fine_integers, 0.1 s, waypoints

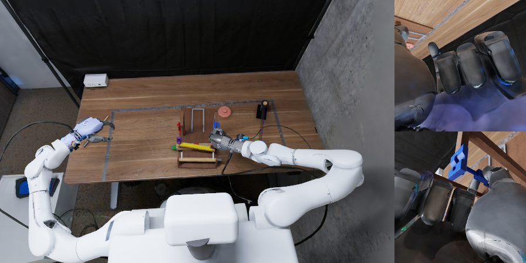R 503 -116 195, 97 4 -24, 4 -100 0, 9, tips -55 -157 232, -54 -172 233, -27 -148 136, -6 -149 133, 15 -156 127. L 464 399 273, 19 -37 -91, 96 -14 25, 34, tips -55 151 229, -54 193 229, -23 156 128, -5 159 123, 14 165 116. Camera -113 17 1304, 48 -2 -87, -4 -100 0
50322,-11580,19512,-24525,-572,-19260,892,-5502,-15713,23241,-5387,-17243,23278,-2708,-14830,13644,-584,-14936,13339,1514,-15578,12741,46390,39932,27285,20972,17315,-1347,3362,-5523,15061,22923,-5446,19302,22949,-2290,15635,12816,-456,15889,12336,1359,16514,11622

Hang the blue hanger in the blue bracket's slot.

50449,-11348,20198,-24422,-679,-19215,0,-5532,-15652,23272,-5384,-17237,23275,-2706,-14824,13651,-584,-14937,13339,1514,-15578,12741,46373,39904,27277,20946,17280,-1446,3618,-5520,15092,22917,-5407,19203,22930,-2290,15635,12815,-447,15874,12357,1359,16514,11622
